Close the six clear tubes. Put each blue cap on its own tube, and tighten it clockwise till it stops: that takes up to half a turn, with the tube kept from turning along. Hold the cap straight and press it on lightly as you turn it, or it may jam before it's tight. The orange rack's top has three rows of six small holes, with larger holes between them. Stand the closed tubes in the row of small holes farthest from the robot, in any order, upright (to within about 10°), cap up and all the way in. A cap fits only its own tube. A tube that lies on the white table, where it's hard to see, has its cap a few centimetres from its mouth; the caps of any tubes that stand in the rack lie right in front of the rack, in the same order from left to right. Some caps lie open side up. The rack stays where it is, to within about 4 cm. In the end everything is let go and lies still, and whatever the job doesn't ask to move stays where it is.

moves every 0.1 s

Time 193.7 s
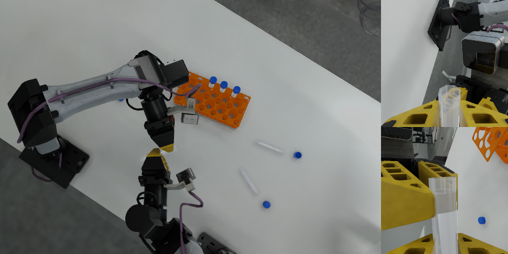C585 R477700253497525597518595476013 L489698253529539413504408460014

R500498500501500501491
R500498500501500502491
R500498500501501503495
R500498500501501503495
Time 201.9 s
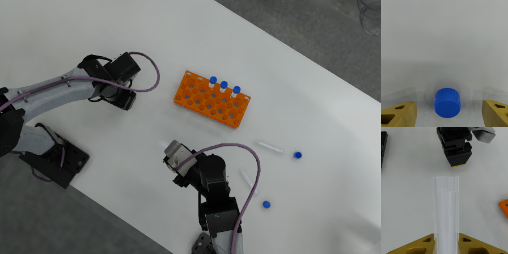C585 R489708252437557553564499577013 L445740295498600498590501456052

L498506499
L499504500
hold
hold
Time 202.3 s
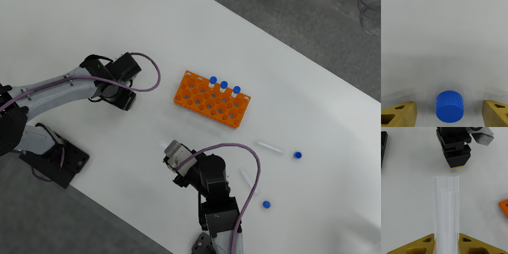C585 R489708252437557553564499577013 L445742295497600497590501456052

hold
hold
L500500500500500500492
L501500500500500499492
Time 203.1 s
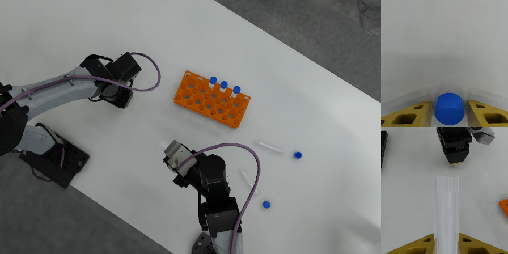C585 R489708252437557553564499577013 L445742295497600498589501455024

L500500499500500500484
L500500499500500500487
L500500499500500500488
L500500499500500500492
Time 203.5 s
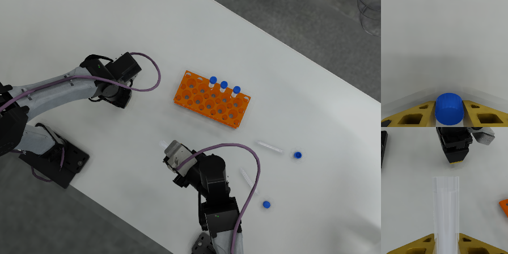C585 R490708252437557553564499577013 L445742295498600498589501455020

L500500499500500500492
L503487499499499499492
L505474498499497498490
L514465494497494493490
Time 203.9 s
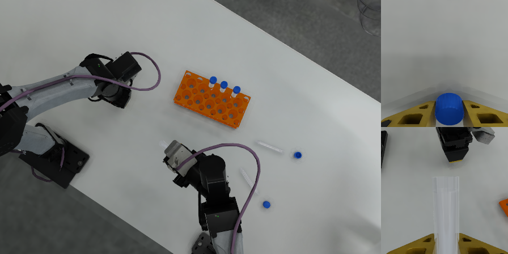C585 R490708252437557553564499577013 L445740295497600497590502456020

L523459491496490489490
L530459485493486485490
L534462478490484484490
L536462474487482483490
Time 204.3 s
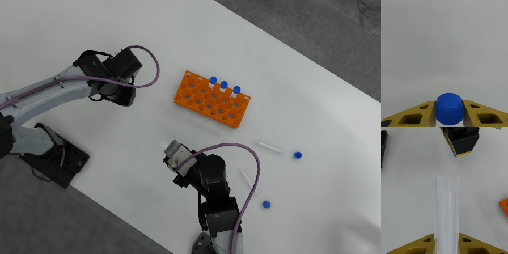C585 R489708252437557553564499577013 L452730292509599494594489467020

L537460472485482482490
L537456471483481482490
L537453470482482482490
L535450468480483483490
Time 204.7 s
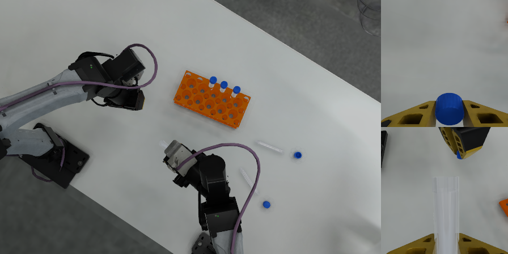C585 R489708252437557553564499577013 L462721285525595483595473485020

L533449466478484483490
L529447464477485485490
L527444462476486485490
L524442460474487487490
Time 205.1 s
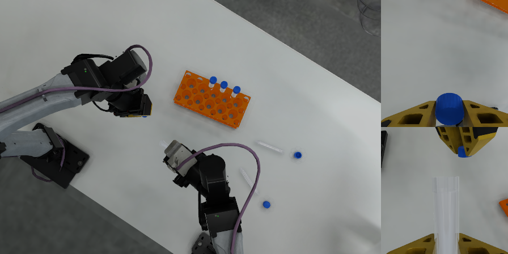C585 R489708252437557553564499577013 L470709276539587471592460505020

L521440460473488487490
L517443460474490489490
L515446461475492491490
L512459468480495493490
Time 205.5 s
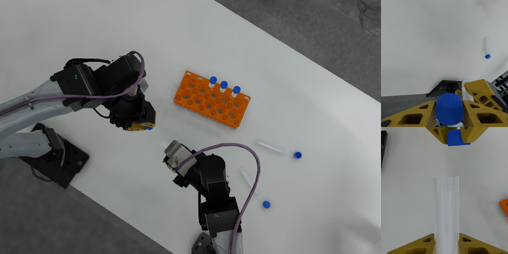C585 R489708252437557553564499577013 L475697267549576458587456523020

L510470476485497494490
L508479482490498495490
L509482485493499494490
L508483487494500494490
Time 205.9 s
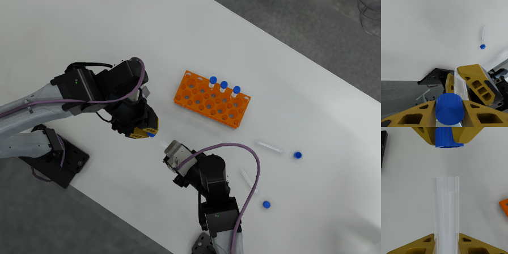C585 R489708252437557553564499577013 L477695263551573454586459530020

L506484490496500494490
L504485493496500494490
L503486493497501494490
L502487493497501494490
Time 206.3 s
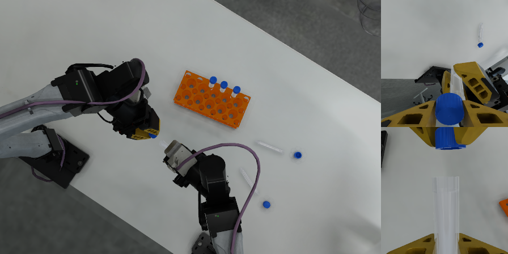C585 R489708252437557553564499577013 L477694262552572453586458531020

L501487494498501495490
L501487494498501495490
L502487494498501495490
L502487494498501495490
L502487494498501495490
L502487494498501495490
L502487494498502495490
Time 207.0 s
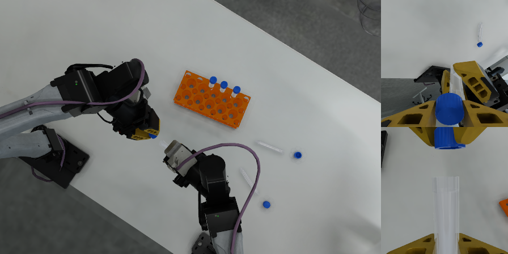C585 R489708252437557553564499577013 L477694262552571453585458532020

L501488494498502495490
L501489495498501496490
L501490495499501496490
L501490496499501496490
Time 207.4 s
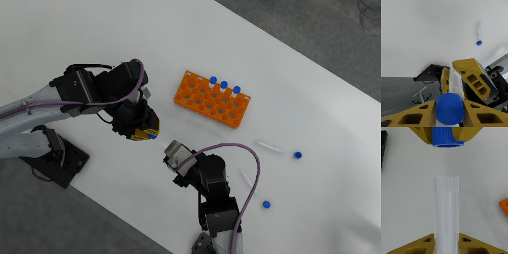C585 R489708252437557553564499577013 L477693262553571453585458532020

L502491496499501496490
L502491496499501496490
L502491496499501496490
L501492496498501497490
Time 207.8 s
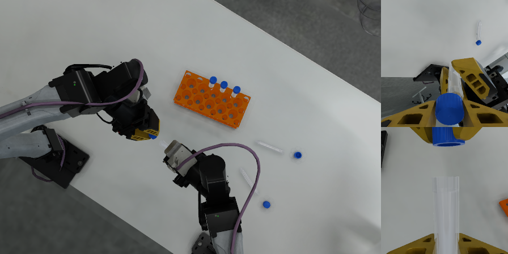C585 R489708252437557553564499577013 L477693262553570453585457532020

L501492496498501497490
L501492496498501497490
L501492496499501497490
L501492496499501497490
L501492496499501497490
L501492497499501497490
L501493497499501497490
L501493497499501497490
L501493497499501497490
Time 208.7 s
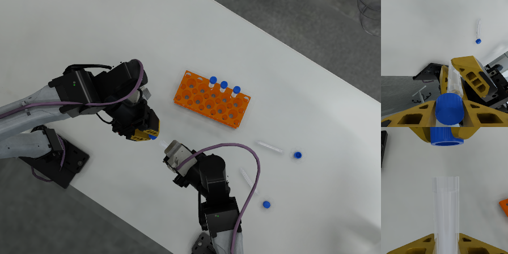C585 R489708252437557553564499577013 L477693261553570452585457532020

L501493497499501497490
L501493497499501497490
L501493498
L501494498
L501494498
L501494498
L501494498
L501494498
L501494498
L501496499
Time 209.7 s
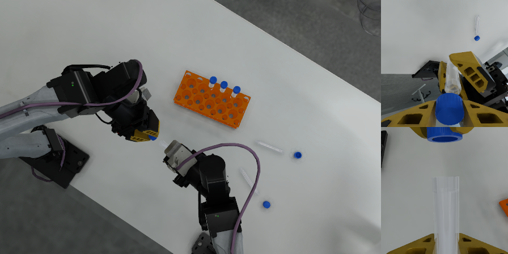C585 R489708252437557553564499577013 L478691261554568451584456532020

L501498499
hold
hold
L500499500493491506490
L500499500486483512490
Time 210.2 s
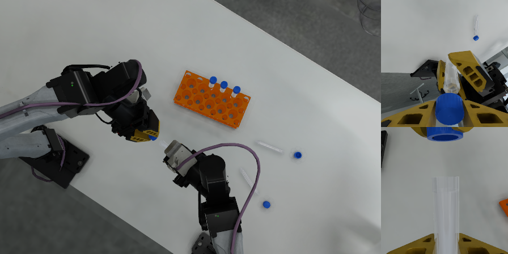C585 R489708252437557553564499577013 L478691261555568451584458536020

L500499500480476517490
L500499500477472520490
L502501498482479515490
L504502496488486509490
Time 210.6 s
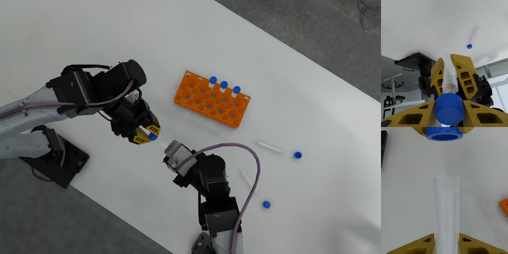C585 R489708252437557553564499577013 L478691260555567451578479559020

L505503495494493504490
L505505495497497502490
L505505495
L505506496499499500490
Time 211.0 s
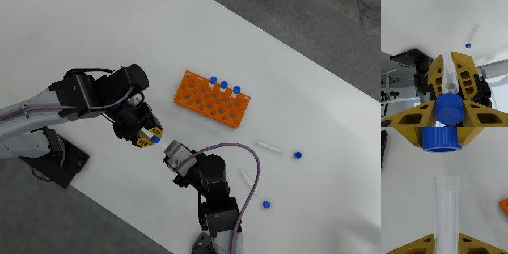C585 R489708252437557553564499577013 L480691258556566450576482562020

L504505497
L502504500
L502502500
L501503500
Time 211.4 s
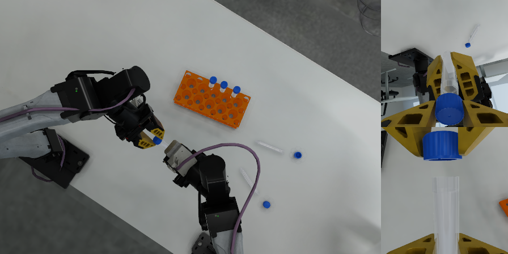C585 R489708252437557553564499577013 L480692258557566450576482563020

L500503500
L499503500
L499503500
L499503500
L499503500
L499503500
L499503500
L499503500
L499503500
L499503500
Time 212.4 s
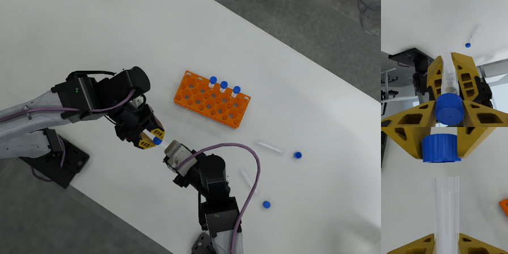C585 R489708252437557553564499577013 L480692258556566450576483563020

L500502501
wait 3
L502502500
L504504498501501500490
L505506497
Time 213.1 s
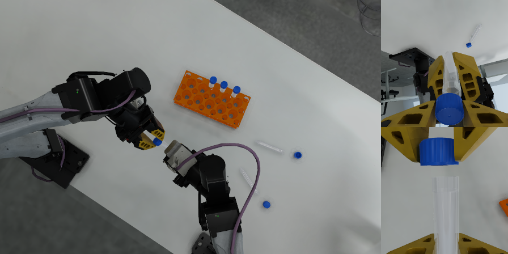C585 R489708252437557553564499577013 L480692257556566450576483563020

L506508497502502500490
L507509498
L508510498503502500490
R499497501501500501490 L509512497502502500490
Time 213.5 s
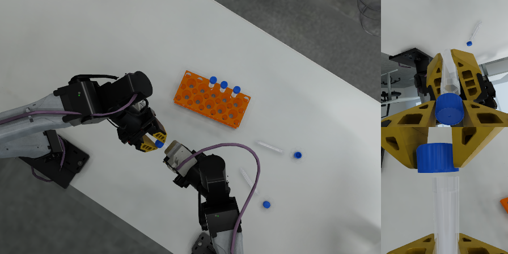C585 R490709252437558552564500577013 L482693256557566450577480561020

R497493503502500502490 L509514496502502500490
R497491504503500502490 L507514498510512493490
R496489505504500503490 L505512499519521486490
R496487506505500503490 L504511500526529481490
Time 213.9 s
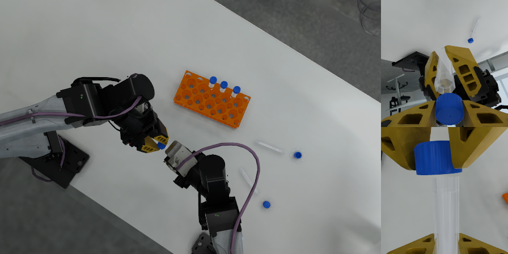C585 R490711251438559551565502576013 L483694255557565450579471553020

R496487506506499503490 L504511500529533478490
R496486506506499503490 L503511500531536476490
R496486506506499503490 L503510500532537475490
R496486506506499503490 L503510500533538474490
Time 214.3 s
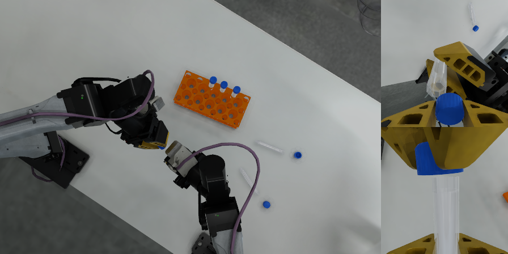C585 R490711251438560551565502576013 L483694255556566450579440510020

R496486506506499503490 L503510500533538474490
R495486506506499503490 L503510500533538474490
R495486506506499503490 L503510500533538474490
R495486506506499503490 L503510500533539474490
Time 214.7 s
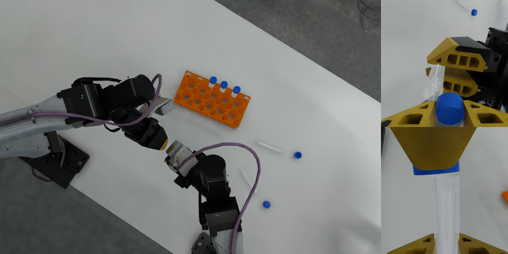C585 R490711251438559552565502576013 L483694256556567451558426466020

R496486506506499502490 L503510500533539474490
R496486506506499502490 L503510500533539474490
R496486506506499502490 L503509500533539474490
R496486506506499502490 L503509500533539474490
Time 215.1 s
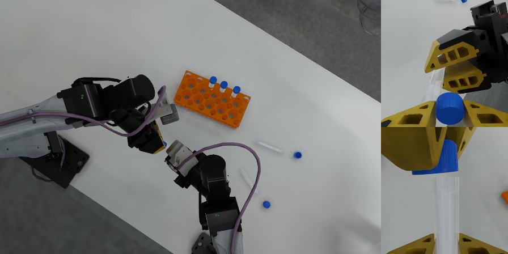C585 R491711251438559552565502576013 L483694256556567451520432429020

R496486506506499502490 L504509500533539474490
R496486506506499502490 L504509500533539474490
R496486506506499502490 L504509499533539474490
R496487505506499502490 L504508499520523485490
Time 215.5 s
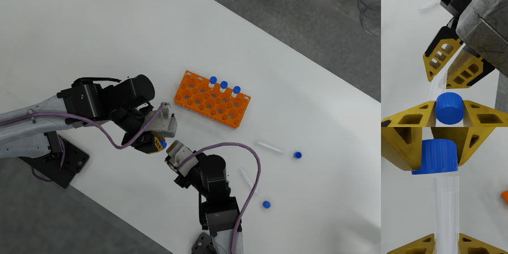C585 R491711251438559552566502575013 L484694256556568452479456413020

R496487505506498502490 L504507498506508497490
R496487505506498502490 L504507498504506498490
R496487505506498502490 L504507497507510495490
R496487505506498502490 L504507498511515492490
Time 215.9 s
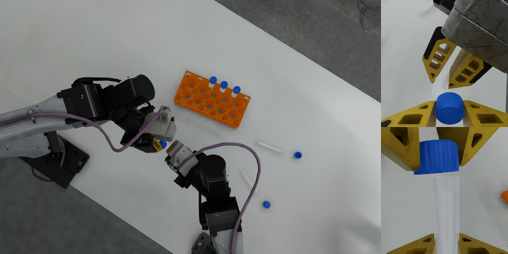C585 R491711251438559552566502575013 L484694256556568453472462412020

R496487505506498502490 L504507497513517490490
R496487505506499502490 L504507497517521487490
R496487505506499502490 L504507497519525485490
R497489504505499501490 L503504498519524485490
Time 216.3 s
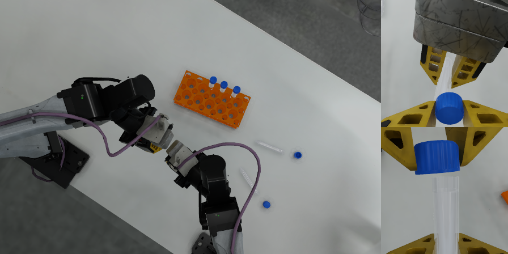C585 R491711251438559552566502575013 L484694257556568454455478413020

R498491504504499500490 L501502499517522486490
R498492503504499500490 L501501500512517490490
R498492503504499500490 L501502500521527483490
R498492503503499500490 L502501499530538475490
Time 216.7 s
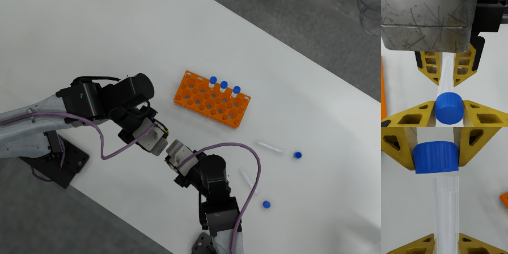C585 R490710252438558553566501575013 L484694257557569454435503424020

R499494501 L502503497538547468490
R499494501 L502503497542552464490
R499495501 L502503497544554463490
R499495501 L502503497545556462490
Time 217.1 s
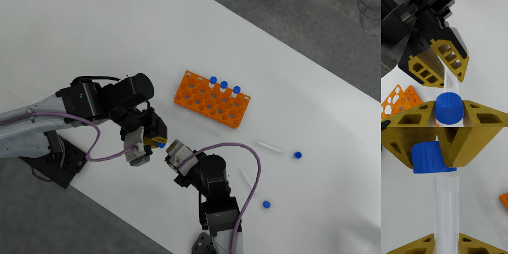C585 R490710252438558553566501575013 L484693257557568455418549471020

R499495501 L501502498530538474490
R499495501 L499500499515521487490
R499495501 L499501499505509496490
R499495500 L499501498501505499490
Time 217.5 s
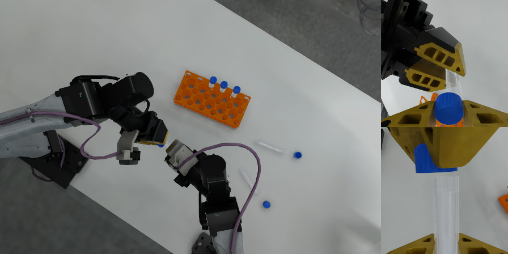C585 R490710252438558553565500576013 L484693257558568455423564499020

R499496500 L500501497500504500490
R499496499 L501501497499503500490
R499496500 L501500497
R499496499 L501501497
R499496499 L501501497
R499496499 L501500497
R499496499 L501500497
R499496499 L501501497
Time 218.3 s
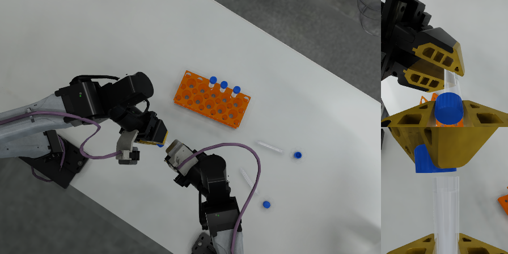C585 R490710252438558553565500576013 L483693257558568455424565500020

R499497499 L501500497
R499497499 L501500496499503500490
R499498499 L501500496499503500490
L502500494498504500490
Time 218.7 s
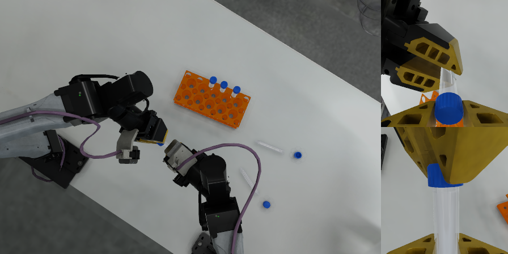C585 R489707253437555554564499577013 L483693258558568456424565500020

R503507498497501499490 L501501494498503500490
R503508498497501499490 L501501494498503500490
R503508498497501499490 L501501494498503500490
R503508498497501499490 L501501494484488512490
R503508498497501499490 L501501494471472523490
R503508498497501499490 L501501494460459532490
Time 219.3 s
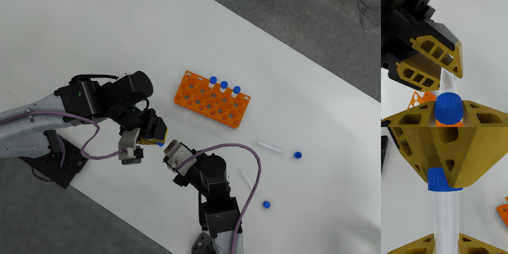C585 R489706253436555554563498577013 L483693258558568456419556481020

R503510497496502499490 L501502495454452537490
R504511497496502498490 L501502495451448540490
R504510498496502498490 L502502495450446541490
R504509499497502498490 L502501496449445541490
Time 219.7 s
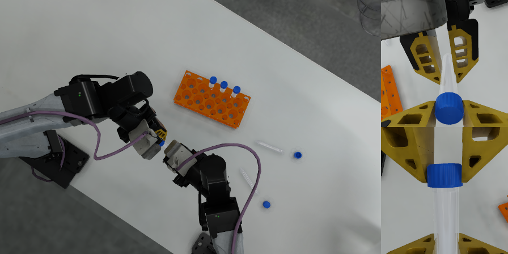C585 R489707252436555553563499577013 L483693258556569455432507427020

R504508499497502499490 L503501496449445541490
R504508499497502499490 L503501496449445541490
R504508499497502499490 L503501496449445541490
R503508499497502499490 L503501497449445541490
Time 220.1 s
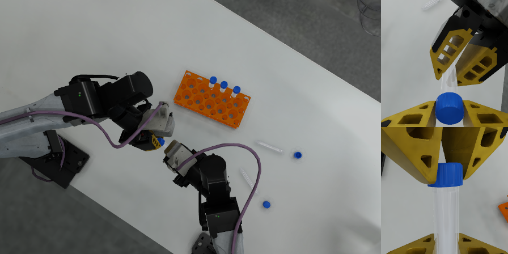C585 R489707252436556553563499577013 L482694258555569454487453413020

R503508499497502499490 L504501497449444541490
R503508499497502499490 L504501497449444541490
R503508499498502499490 L504501497449444542490
R504511498496502498490 L503502498450445542490
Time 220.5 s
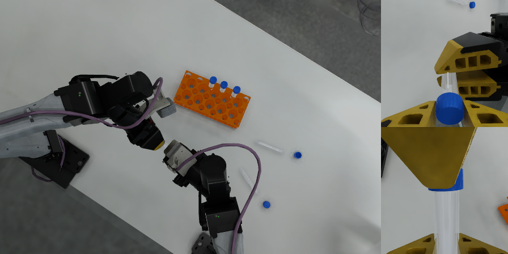C585 R489706253436555553563499578013 L482694257555568452550427453020

R504510498497502498490 L503502498450445542490
R504509499497502498490 L502501500458454535490
R504508500497502498490 L501500501467464527490
R504509499497502498490 L499499502474472521490
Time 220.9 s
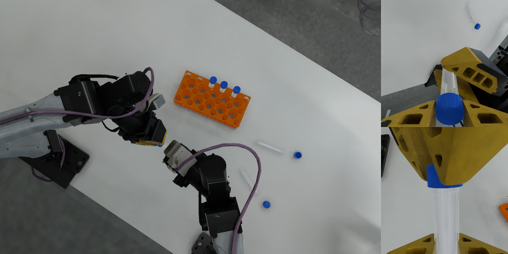C585 R489707252436555553563499578013 L482693257556567451579438504020

R504509499497502498490 L497498504478477519490
R504509499497503498490 L496497504480478518490
R504510498496503498490 L495497505481479517490
R505512497495503498490 L493498504480480518490
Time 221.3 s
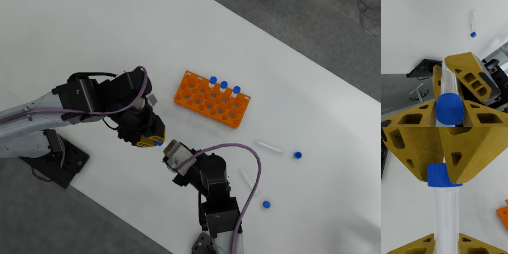C585 R489705253435554554563497578013 L481692257557566451582455535020

R505513496495503498490 L492498504481480518490
R506514496494503498490 L492497505481480518490
R506517495493503497490 L491499505481479518490
R507518494492503497490 L491501505486484515490
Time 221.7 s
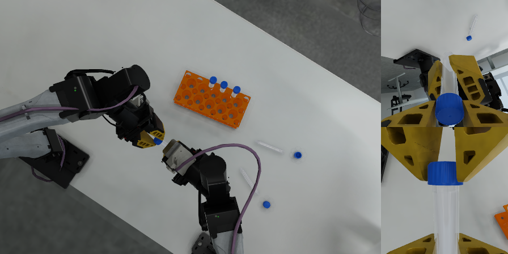C585 R488704254434552555562496578013 L481690258557564449579473555020

R507520494492503497490 L492503504491489512490
R507520493491503497490 L492503504495493509490
R508520493491504497490 L493503504497495507490
R508521493491504497490 L493504504498496506490
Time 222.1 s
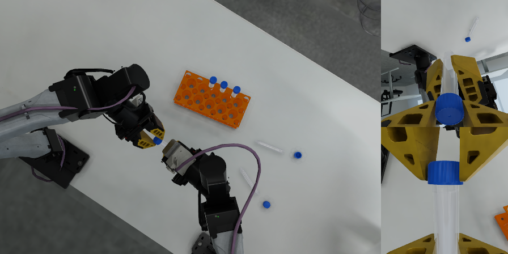C585 R488704254434551555562496578013 L481690258557564449577478560020

R508521493491504497490 L493503504499497505490
R508521493491504497490 L493504504499497505490
R508521493491504497490 L493504504499497505490
R508521493491504497490 L493504504499497505490
R508521493491504497490 L493504504499497505490
R507520493492503497490 L493504504499498505490
R506520493492503497490 L492504504499498505490
